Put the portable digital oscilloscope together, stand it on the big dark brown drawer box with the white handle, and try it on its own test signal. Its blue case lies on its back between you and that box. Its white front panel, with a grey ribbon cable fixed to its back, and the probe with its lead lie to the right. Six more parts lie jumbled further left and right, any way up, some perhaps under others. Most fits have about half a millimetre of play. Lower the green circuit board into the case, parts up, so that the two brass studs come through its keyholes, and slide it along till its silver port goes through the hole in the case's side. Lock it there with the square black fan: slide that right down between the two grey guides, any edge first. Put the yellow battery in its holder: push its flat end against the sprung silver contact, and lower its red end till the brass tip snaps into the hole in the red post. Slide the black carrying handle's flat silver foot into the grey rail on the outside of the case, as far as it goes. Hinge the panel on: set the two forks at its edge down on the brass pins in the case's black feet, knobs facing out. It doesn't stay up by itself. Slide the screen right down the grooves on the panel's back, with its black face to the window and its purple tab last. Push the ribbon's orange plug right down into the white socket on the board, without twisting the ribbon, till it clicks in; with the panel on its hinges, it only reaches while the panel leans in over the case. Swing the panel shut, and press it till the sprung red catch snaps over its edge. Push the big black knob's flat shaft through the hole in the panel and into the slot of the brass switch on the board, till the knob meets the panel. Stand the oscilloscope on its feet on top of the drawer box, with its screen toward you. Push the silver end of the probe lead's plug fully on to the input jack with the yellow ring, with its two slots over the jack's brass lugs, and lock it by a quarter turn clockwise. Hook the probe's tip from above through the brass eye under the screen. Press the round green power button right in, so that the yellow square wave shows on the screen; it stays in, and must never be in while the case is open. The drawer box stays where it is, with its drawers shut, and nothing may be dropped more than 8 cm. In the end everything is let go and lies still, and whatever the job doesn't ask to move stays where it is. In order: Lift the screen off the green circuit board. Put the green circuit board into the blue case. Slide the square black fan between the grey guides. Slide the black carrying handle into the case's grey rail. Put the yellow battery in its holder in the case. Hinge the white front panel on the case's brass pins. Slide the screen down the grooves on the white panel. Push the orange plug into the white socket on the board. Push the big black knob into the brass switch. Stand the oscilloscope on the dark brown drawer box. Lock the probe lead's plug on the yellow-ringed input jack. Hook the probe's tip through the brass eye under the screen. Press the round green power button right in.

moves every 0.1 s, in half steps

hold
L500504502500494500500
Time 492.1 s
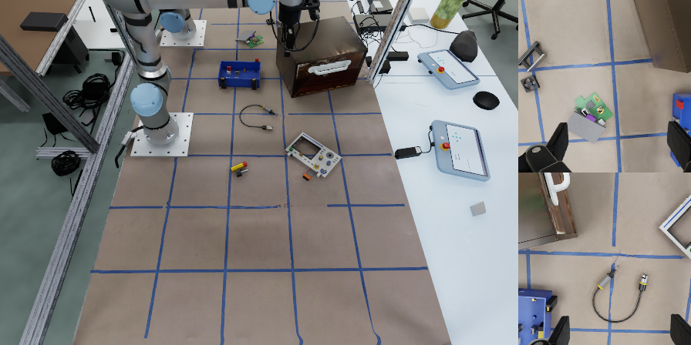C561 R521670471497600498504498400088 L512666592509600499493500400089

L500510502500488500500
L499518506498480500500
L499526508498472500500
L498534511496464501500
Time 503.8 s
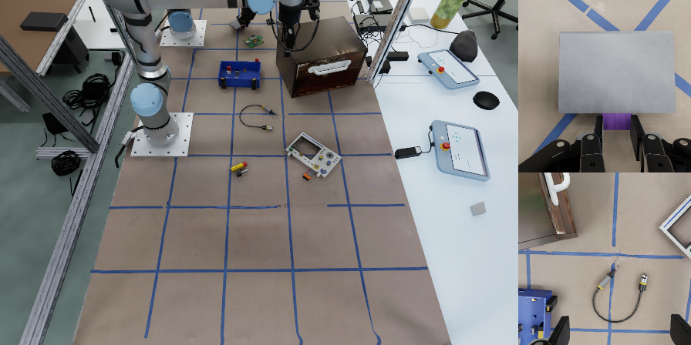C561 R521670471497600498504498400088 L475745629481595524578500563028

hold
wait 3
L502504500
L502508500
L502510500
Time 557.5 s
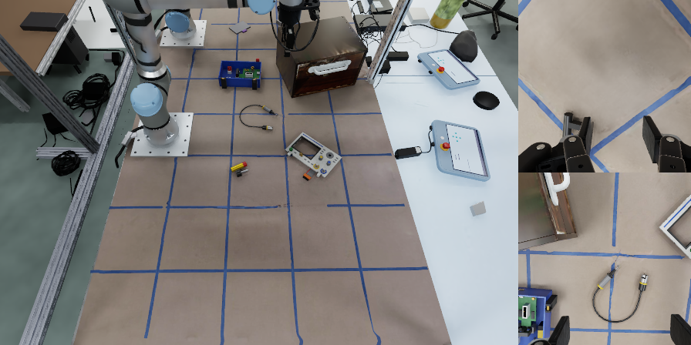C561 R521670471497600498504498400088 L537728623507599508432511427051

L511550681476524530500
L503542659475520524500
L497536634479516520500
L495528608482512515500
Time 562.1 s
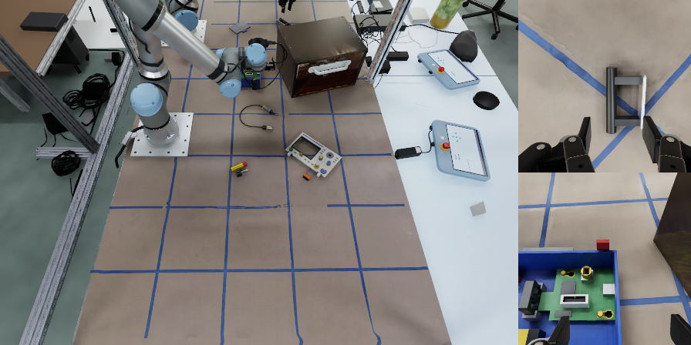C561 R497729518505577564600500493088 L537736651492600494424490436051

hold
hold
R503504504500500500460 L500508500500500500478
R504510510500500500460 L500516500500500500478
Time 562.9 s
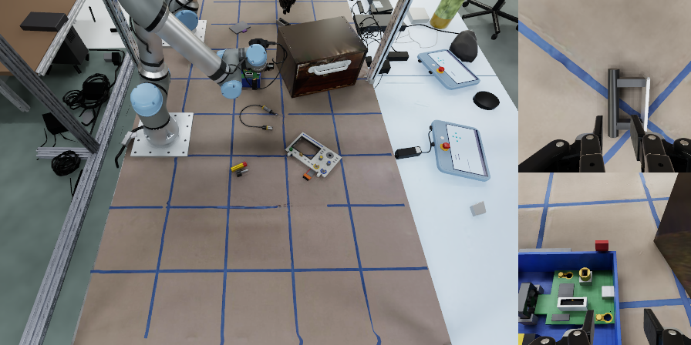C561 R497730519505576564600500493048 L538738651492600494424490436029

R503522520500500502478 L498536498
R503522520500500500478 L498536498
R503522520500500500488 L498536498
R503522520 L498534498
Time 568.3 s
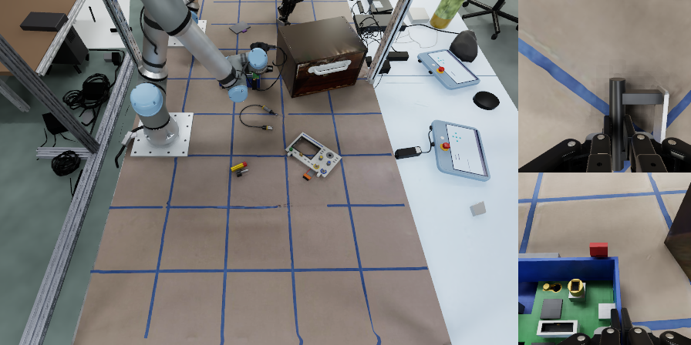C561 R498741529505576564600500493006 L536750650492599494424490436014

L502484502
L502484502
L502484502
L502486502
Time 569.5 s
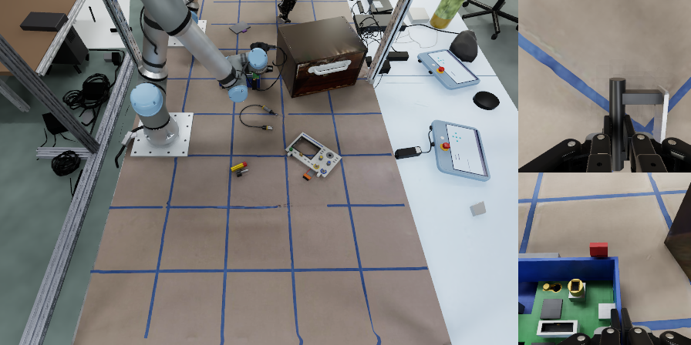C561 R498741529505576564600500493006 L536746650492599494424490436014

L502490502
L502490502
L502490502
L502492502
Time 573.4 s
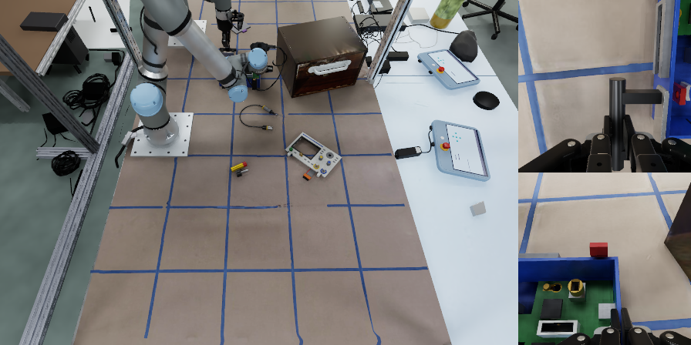C561 R498741529505576564600500493006 L455733561500600500492500400014

L484504499
L490502500
L494502499
L494502499
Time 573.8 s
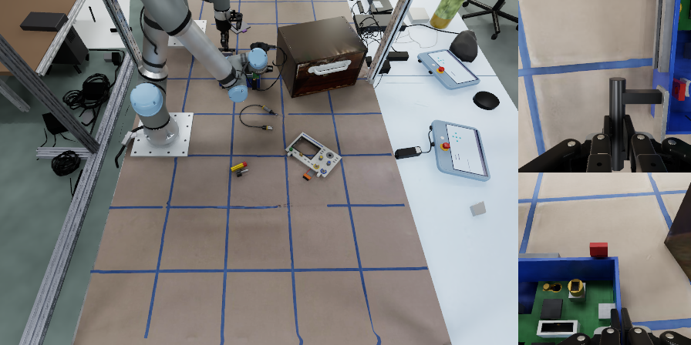C561 R498741529505576564600500493006 L453734560500600499493499400014

L496502501
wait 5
L502504500
L504508497
L503512495
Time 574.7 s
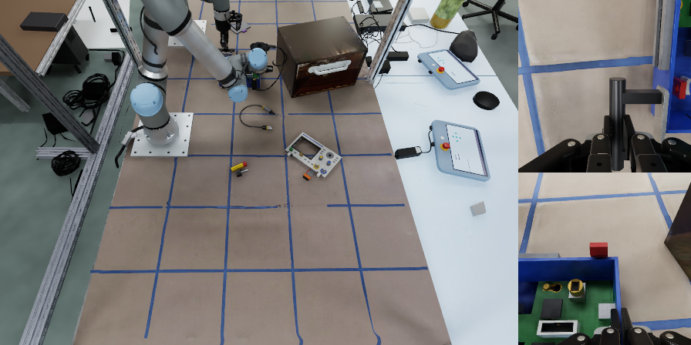C561 R498741529505576564600500493006 L453734560499600499493499400014

L503516495
L501518494
L501518494
L501518494
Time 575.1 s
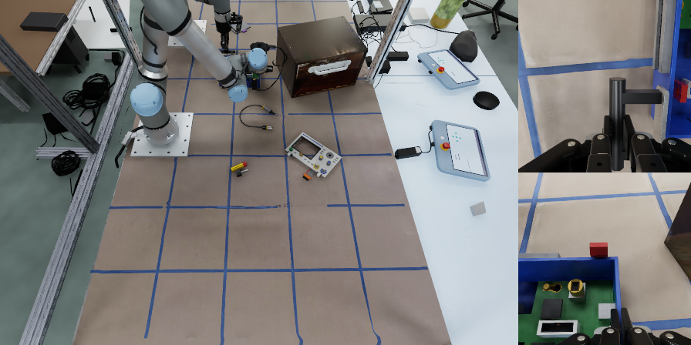C561 R498741529505576564600500493006 L453736560499600499493499400014

L501518494
L501518494
L501518494
L501520494
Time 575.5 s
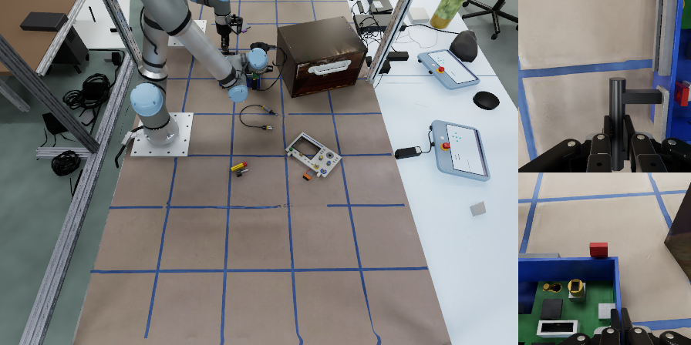C561 R498741529505576564600500493006 L454738559499600499493499400014

L501520496
L501520496
L501518496
L499518494
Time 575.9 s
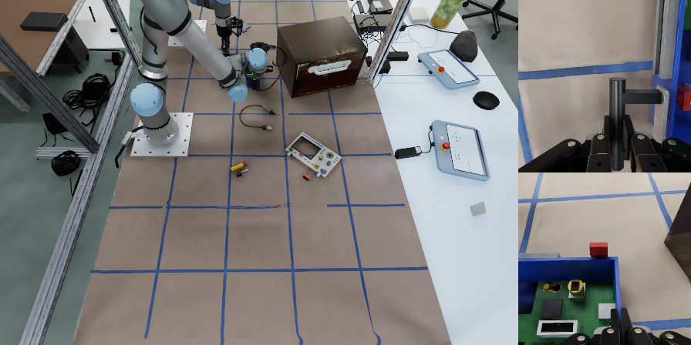C561 R498741529505576564600500493006 L454740559499600499493499400014

L499518494
L499518494
L501518494
L501518494
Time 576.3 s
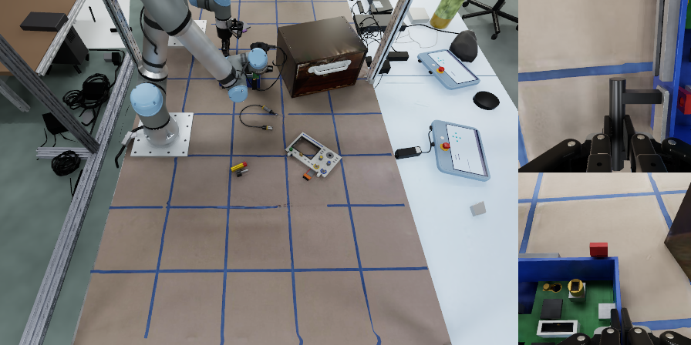C561 R498741529505576564600500493006 L454742558499600499493499400014

L503516493
L503512495
L506508497
L506506499
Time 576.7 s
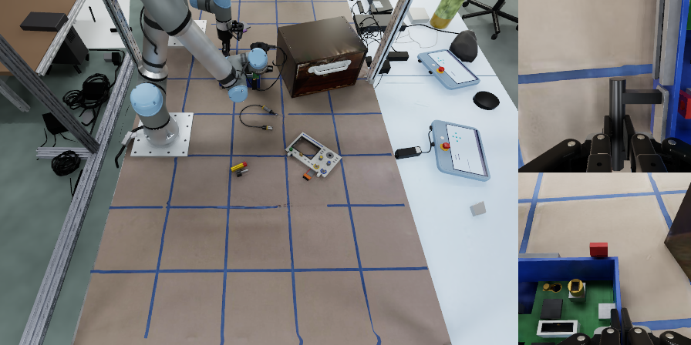C561 R498741529505576564600500493006 L454744558499600499493499400014

L508502499
L510502498
L510500498
L512500498
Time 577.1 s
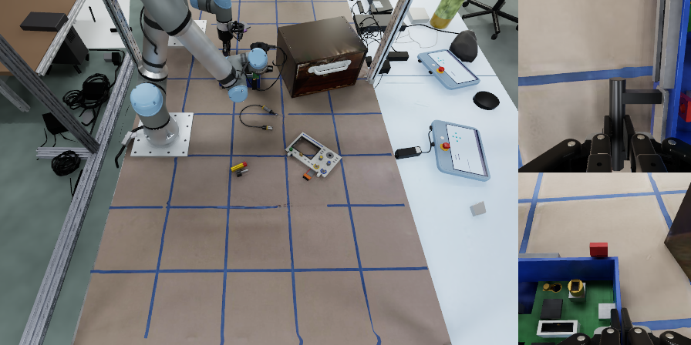C561 R498741529505576564600500493006 L455744557499600500493499400014

L512498498
L512498498
L512498498
L512498498
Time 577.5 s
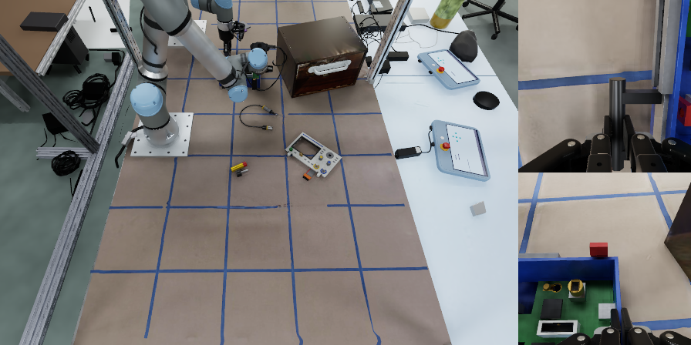C561 R498741529505576564600500493006 L456744557499600499493499400014

L514498500
L516500499
L518500499
L520500499
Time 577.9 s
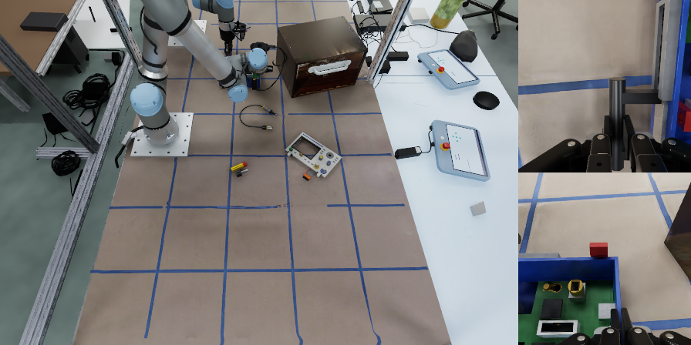C561 R498741529505576564600500493006 L457744557499600499493499400014

L522500499
L524500498
L524498498
L524498498
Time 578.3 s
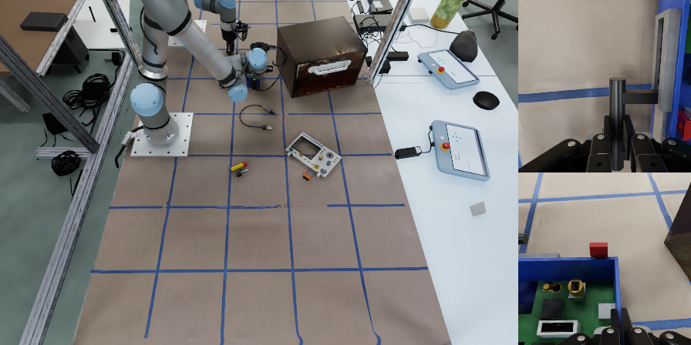C561 R498741529505576564600500493006 L460744557499600499493499400014

L524498498
L522500499
L524500498
L524500498
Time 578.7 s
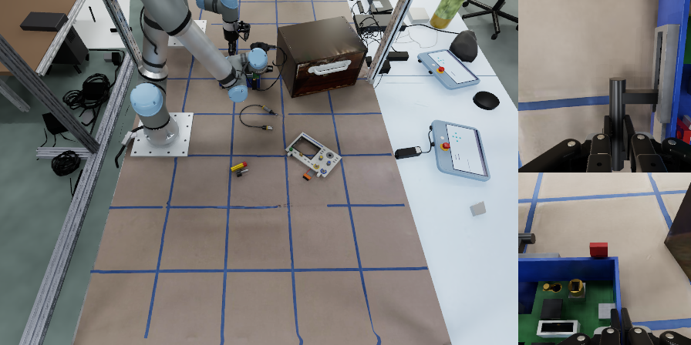C561 R498741529505576564600500493006 L462744557499600499493499400014

L524500498
L524500498
L522500499
L522500499
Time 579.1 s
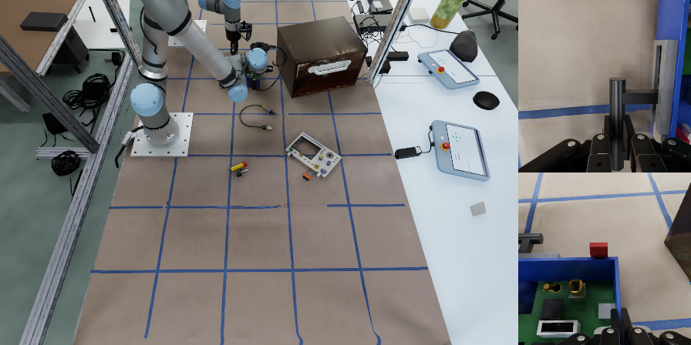C561 R498741529505576564600500493006 L465744557499600499493499400014

L522500499
L522500499
L522498499
L518498499
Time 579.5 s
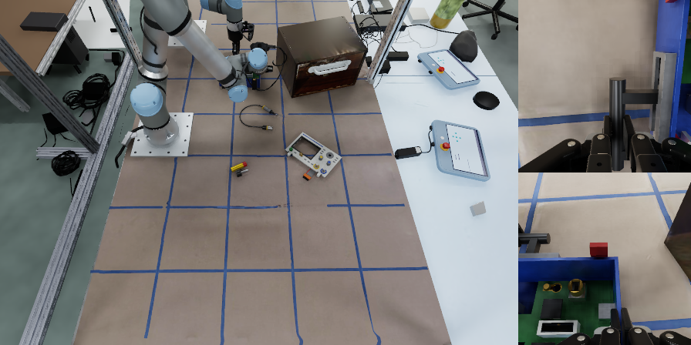C561 R498741529505576564600500493006 L467744557499600499493499400014

L518498499
L518500497
L516500497
L516500497
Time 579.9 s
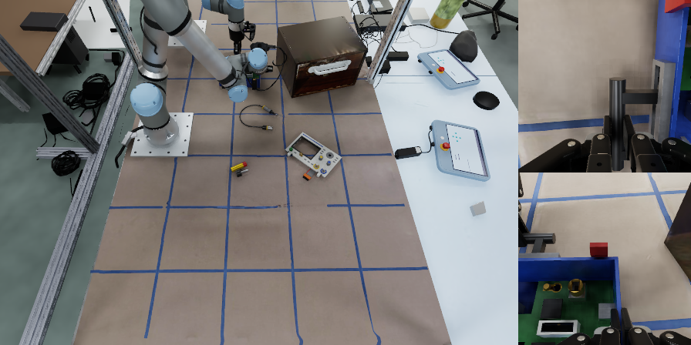C561 R498741529505576564600500493006 L469744556499600500493499400014

L516500497
L514500498
L514500500
L512498498
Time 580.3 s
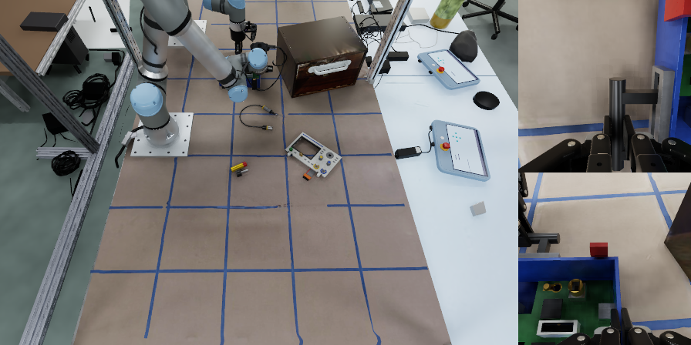C561 R498741529505576564600500493006 L470744556499600500493500400014

L512498498
L510498498
L510500498
L510500498
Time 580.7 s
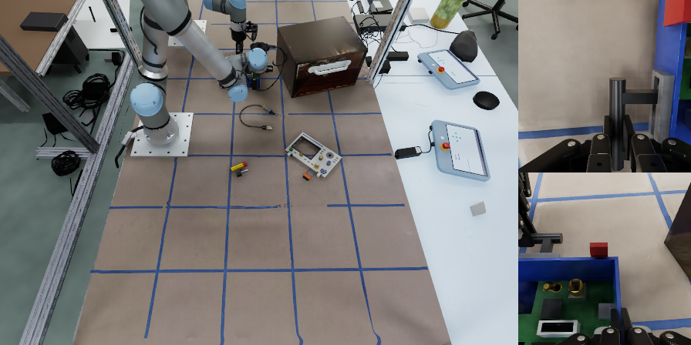C561 R498741529505576564600500493006 L471744556499600500493500400014

L510500498
L510500498
L508500499
L508500499
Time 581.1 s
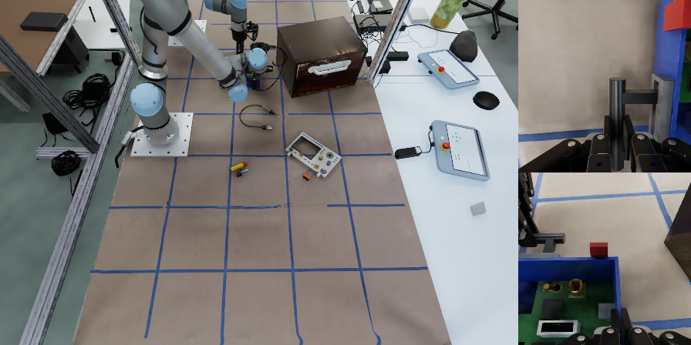C561 R498741529505576564600500493006 L472744556499600500493500400014

L510500498
L508500499
L508500499
L508500499
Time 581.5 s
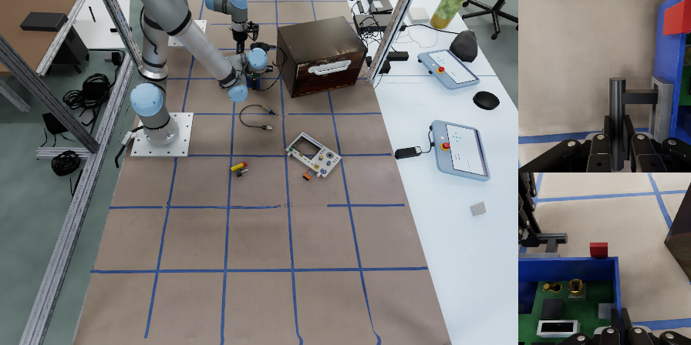C561 R498741529505576564600500493006 L473744556499600500493500400014

L508500499
L506500499
L506500499
hold
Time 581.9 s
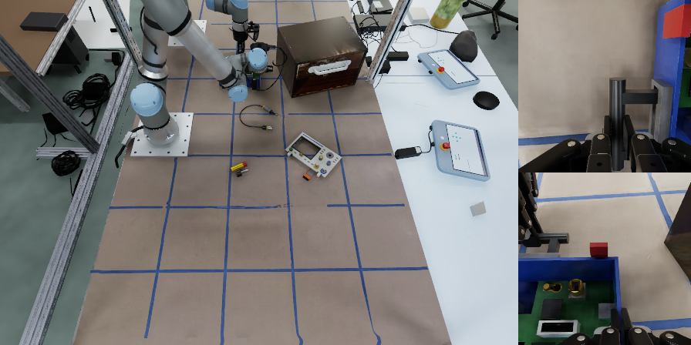C561 R498741529505576564600500493006 L473744556499600500493500400014

hold
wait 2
R500500500500500500523
R500500500500500500523
R500500500500500500523
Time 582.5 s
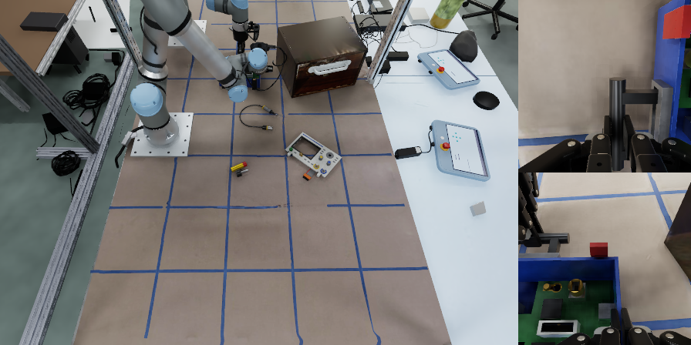C561 R498741529505576564600500493011 L473744556499600500493500400014

R500500500500500500523
R500478490498500500513
R499456480
R496424462499508508500
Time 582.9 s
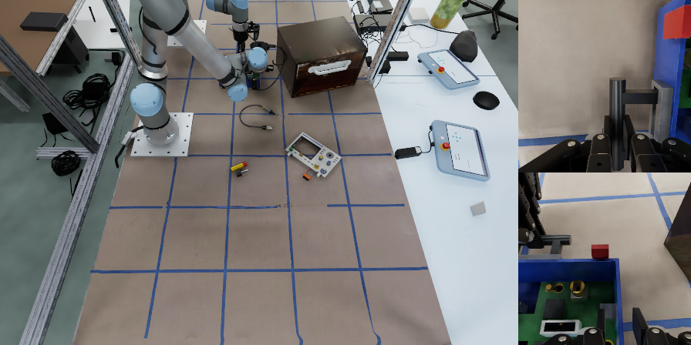C561 R498739528504577564600501493028 L473744556499600500493500400014

R496400448500516514500
R493400444502528524500
R493406444503538532500
R492416449502546538500
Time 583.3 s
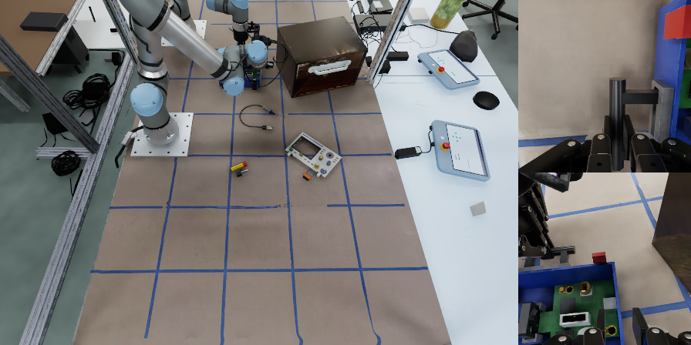C561 R497728522504577564598509483028 L474744556499600499493499400014

R492424451502550540500
R492428453503550542500
R492430453503552542500
R494446464504560550500
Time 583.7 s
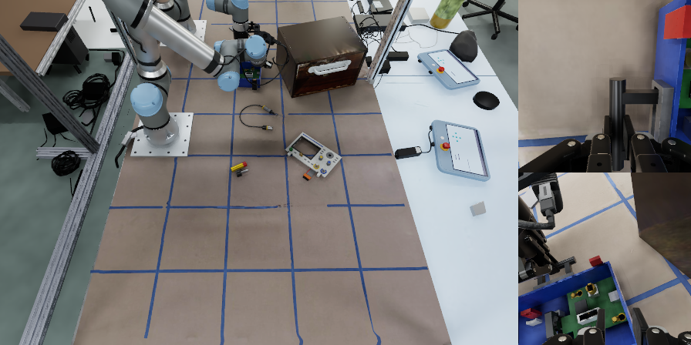C561 R496719516504577564589526463028 L474744556499600499493499400014

R496464474505568556500
R498478486504576564500
R499490492505582568500
R499494496505564554500
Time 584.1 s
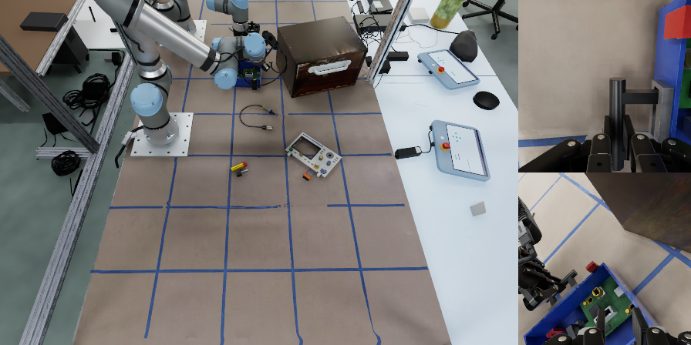C561 R496716514504577564565546440028 L474744556499600499493499400014

R500498498502544536500
R500498498501526520500
R500500500500512510500
R500500500501506504500
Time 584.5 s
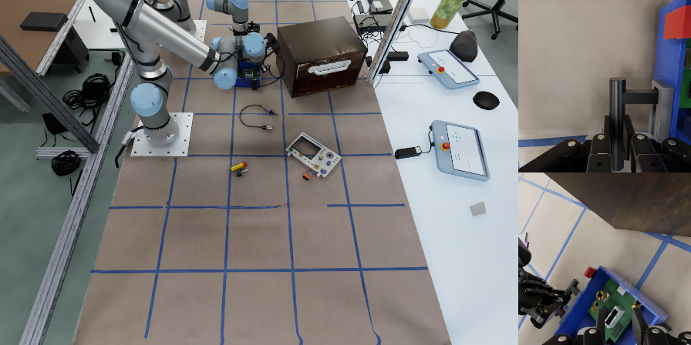C561 R496715514504577564550554432028 L474744556499600499493499400014

hold
hold
R501502496500502502500
R504502487499506504500
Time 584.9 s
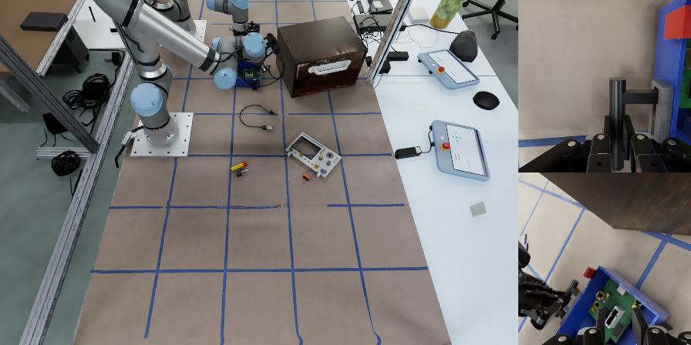C561 R496715513505577564549554432028 L474744556499600499493499400014

R511506470497516509500
R518508450498526514500
R525512427497538521500
R530516406496550527500
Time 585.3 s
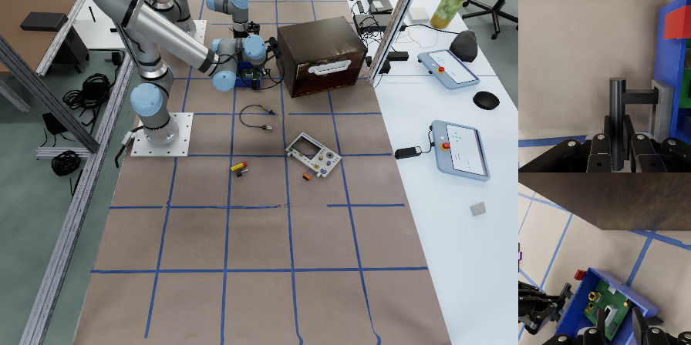C561 R498716508507577563539556427028 L474744556499600499493499400014

R532520385497562531500
R533522367496574537500
R533524349496584541500
R530526333499592545500
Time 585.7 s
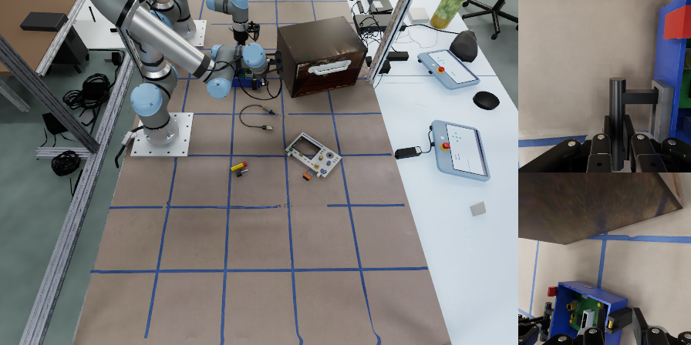C561 R502719493513580559507558419028 L474744556499600499493499400014

R526528320500600549500
R518530309502608550500
R509530300504614552500
R498532294506620552500
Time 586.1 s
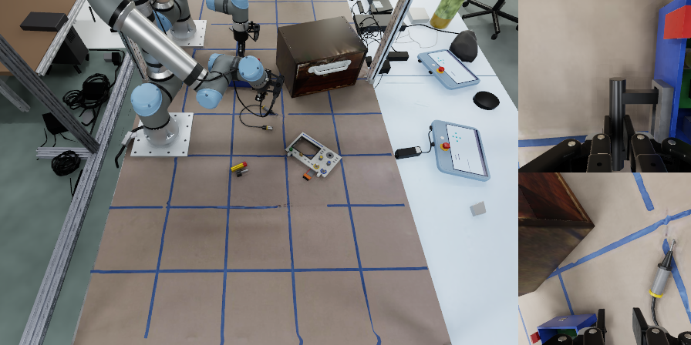C561 R505722471520583552460555427028 L474744556499600499493499400014

R487532289508624551500
R475532289510628551500
R463532291512630551500
R451530295514632548500
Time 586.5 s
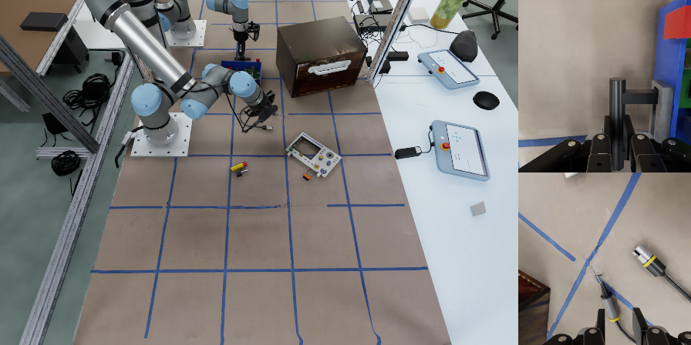C561 R502726446527586542419544462028 L474744556499600499493499400014

R442530303515632546500
R433528310517630544500
R427528321517628542500
R421526332518624538500
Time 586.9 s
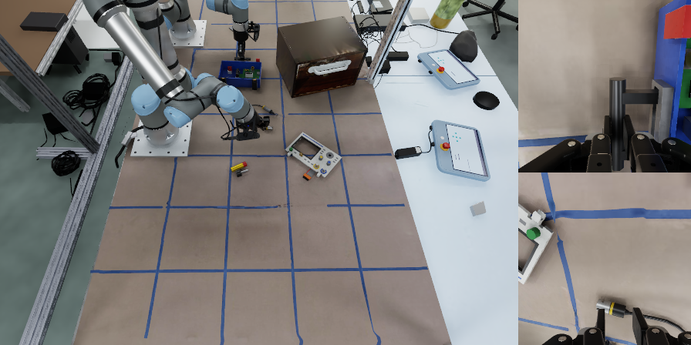C561 R495729423531590532405528514028 L474744556499600499493499400014

R417526345518620534500
R415524360517614532500
R415522374517606528500
R420520389516598524500
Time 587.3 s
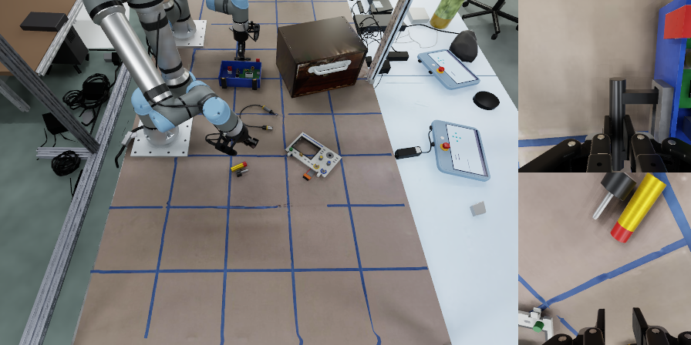C561 R485732405532592523420512559028 L474744556499600499493499400014

R424518403514588522500
R432514418511578518500
R441512433510564515500
R451510447508552511500
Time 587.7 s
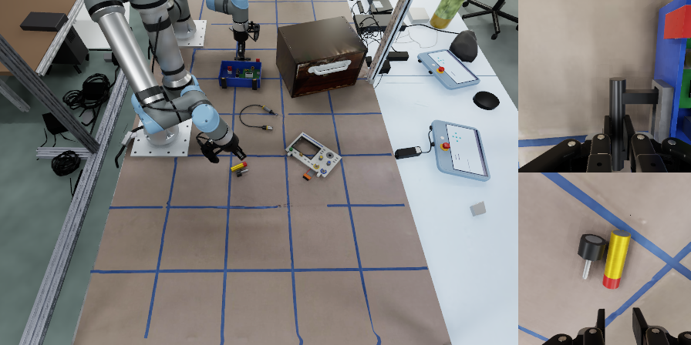C561 R477734395531593517444503583028 L474744556499600499493499400014

R464508463505536507500
R476504477503522506500
R486502486503512504500
R493502493500506502500
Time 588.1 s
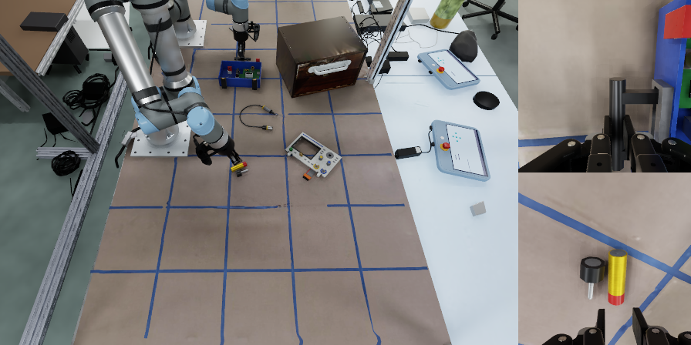C561 R474735391531594515455500589028 L474744556499600499493499400014

R495502497
hold
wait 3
R502508502
R502514502
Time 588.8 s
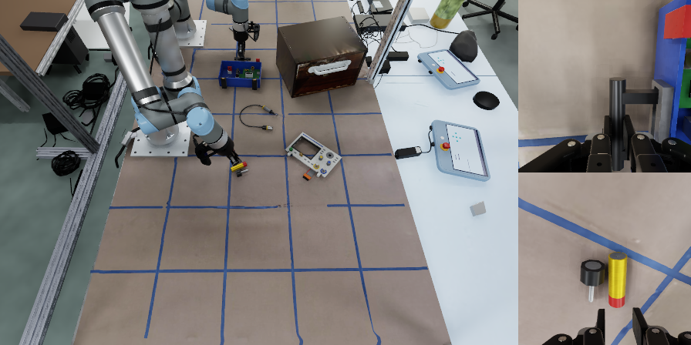C561 R473735391531594515456500590028 L474744556499600499493499400014

R503522504
R503528506
R503530506
R503530506
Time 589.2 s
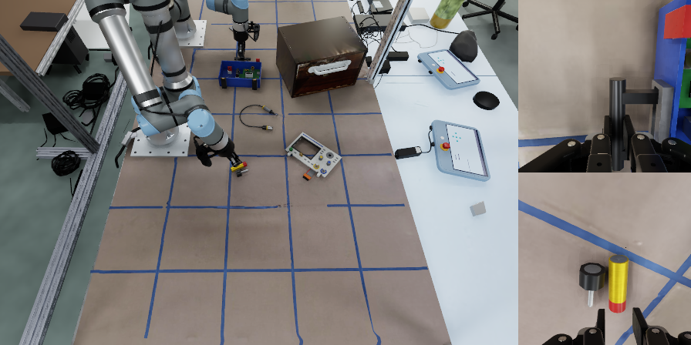C561 R473738391531594515456500590028 L474744556499600499493499400014

R505532505
R505532505
R505532505
R503524506
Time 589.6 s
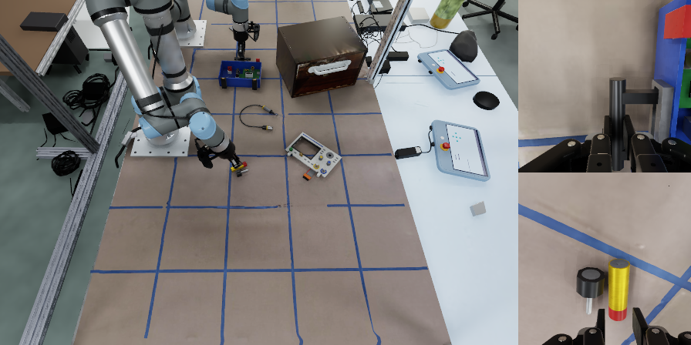C561 R474742392531594515456500590028 L474744556499600499493499400014

R505522505
R505520505
R507520505
R505518505
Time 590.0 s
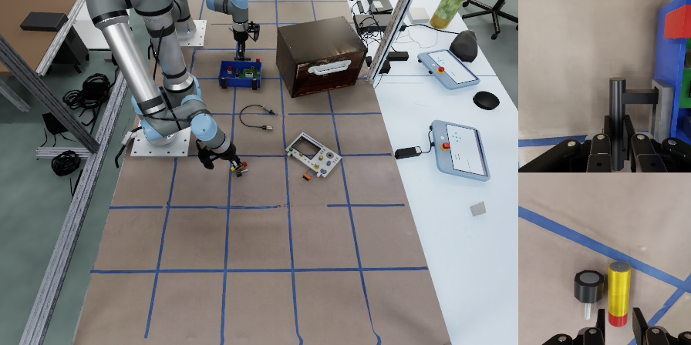C561 R474744392531594515456500590028 L474744556499600499493499400014

R505516505
R505514503
R505512503
R505512503
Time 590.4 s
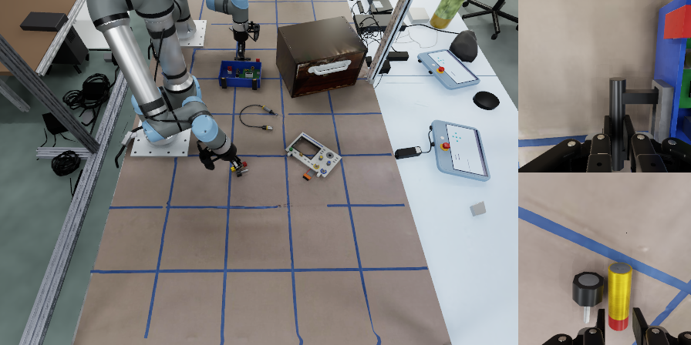C561 R475746392531594515456500590028 L474744556499600499493499400014

R505512503
R505512503
R503512504
R503512506
